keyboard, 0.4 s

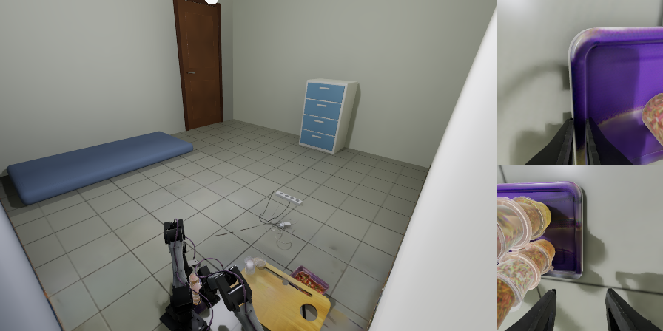R -213 1162 759, -22 95 23, 65 31 -70, 39. L -371 1232 943, 14 99 -9, 68 -16 -71, 10. Camera 1061, 0 44 90, 100 0 0

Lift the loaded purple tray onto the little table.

R> f5 s3 L> w3 x5
